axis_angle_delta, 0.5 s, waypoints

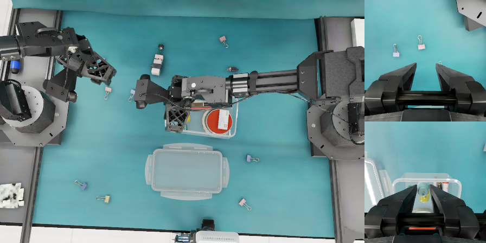R 15 42 74, 1 22 -97, 100 -7 -1, 21. L 95 269 124, 0 1 -100, 38 92 1, 35. Camera -237 -1 969, 24 1 -97, 4 -100 0

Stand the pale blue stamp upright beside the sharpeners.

right position: 0.0 -0.6 -5.0; rotation: -1.00 0.07 -0.03 1.7; gripper: 0.0
left rotation: -0.92 0.35 -0.15 0.1; gripper: 3.5
